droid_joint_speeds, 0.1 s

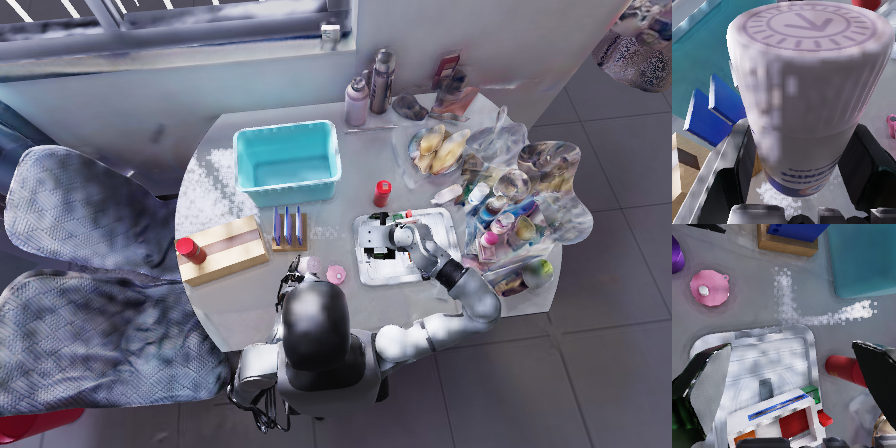R joints -102 -96 75 -25 50 28 49, 286 -128 206, 35 47 -81, 93 -9 35, 81. L joints 1 22 -36 -45 27 40 3, 263 48 91, 92 -30 -25, -39 -75 -53, 47. Camera -21 -20 1068, 37 -2 -93, -8 -100 -1

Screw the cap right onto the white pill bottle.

[0.00, 0.01, -0.01, 0.00, 0.00, 0.01, 0.00, 0.01, 0.27, 0.13, 0.40, 0.00, -0.42, -0.37, -0.13, 1.00]
